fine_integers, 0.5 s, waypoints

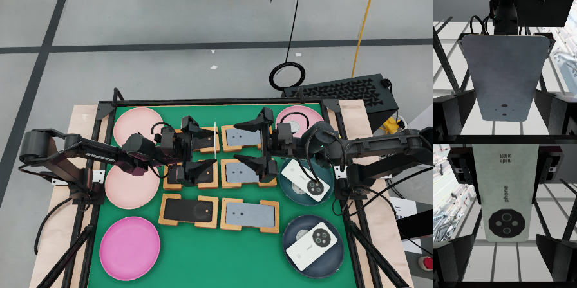R 22 -51 371, 3 97 24, -100 3 1, 79. L 22 11 342, -3 -91 41, 100 -4 0, 73. Camera -274 -6 989, 42 1 -91, -1 -100 -2
2242,-5108,37140,-10014,10460,12950,7870,2210,1135,34162,9155,8784,-14097,7333

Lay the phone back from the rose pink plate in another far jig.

4061,-8675,39837,-13275,15160,10073,6518,3856,4620,36231,13133,13301,-11485,3315
